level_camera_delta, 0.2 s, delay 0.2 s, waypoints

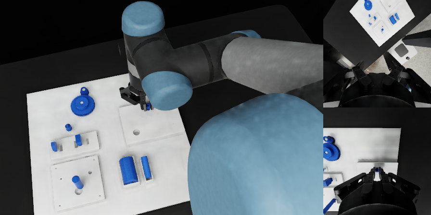R -30 708 428, 0 100 -1, 97 0 25, 12. L -285 433 96, -2 100 0, 90 2 -44, 85. Camera 757, 1 86 51, 100 -1 0

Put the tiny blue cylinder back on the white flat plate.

R500503500501500500518 L500500500500500500501
